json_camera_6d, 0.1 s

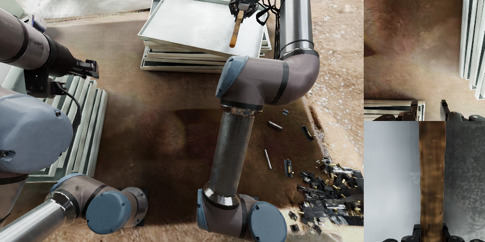R 300 -534 799, 12 16 98, -95 -28 16, 28. L -277 -140 457, 2 -4 100, -100 -4 2, 31. Camera 750, -3 -42 -91
{"right": {"position": [0.300, -0.534, 0.799], "rotation": [-0.301, 0.946, -0.121, -0.946, -0.280, 0.163], "gripper": 0.028}, "left": {"position": [-0.277, -0.140, 0.457], "rotation": [-0.036, 0.998, 0.044, -0.999, -0.037, 0.019], "gripper": 0.031}}

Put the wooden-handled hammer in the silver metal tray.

{"right": {"position": [0.298, -0.532, 0.806], "rotation": [-0.302, 0.946, -0.116, -0.946, -0.282, 0.159], "gripper": 0.048}, "left": {"position": [-0.277, -0.140, 0.457], "rotation": [-0.036, 0.998, 0.045, -0.999, -0.036, 0.020], "gripper": 0.032}}
